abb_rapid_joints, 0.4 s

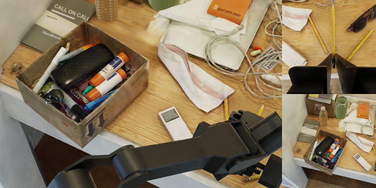R joints -33 135 109 -37 -19 -31, 495 -261 63, 53 3 -85, 4 -100 -1, 5. Camera 15 -312 932, 48 29 -83, 52 -85 0
MoveAbsJ [-33.4,135.4,109.4,-37.4,-18.6,-30.8], vmax, fine, tool0;
g_MoveTo 4.7;

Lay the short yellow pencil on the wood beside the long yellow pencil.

MoveAbsJ [-34.4,140.8,108.2,-31.0,-19.0,-31.6], vmax, fine, tool0;
g_MoveTo 0.0;
